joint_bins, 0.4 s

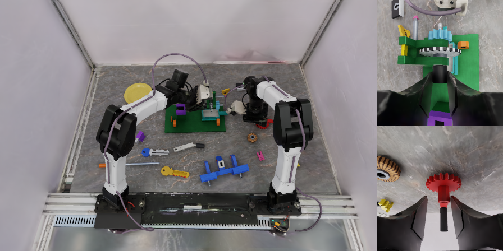R joints 9 119 88 -63 9 -70, 366 -302 43, -5 -17 -98, 98 -18 -2, 42. L joints -30 116 87 -17 38 48, 408 -26 112, 16 -81 -57, -98 -5 -21, 24. Camera -160 0 962, 48 4 -88, 2 -100 -3

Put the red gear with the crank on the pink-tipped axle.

126 129 124 133 128 126 120 128 128 128 128 128 128 42
